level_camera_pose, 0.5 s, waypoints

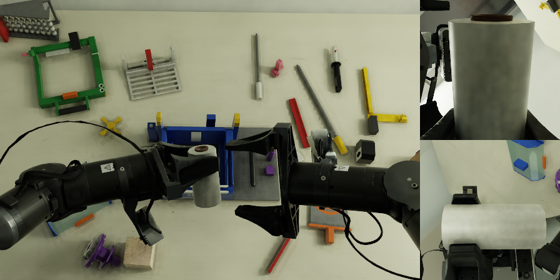R 65 580 206, -88 42 22, 15 69 -71, 99. L 14 590 236, 94 15 29, -31 71 63, 40. Camera 849, 3 91 42, 100 -4 0
R516645302412542522515569429099 L503647309594515529469571563040

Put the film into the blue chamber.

R517645301412542522515568428100 L503647309594515529469571563000
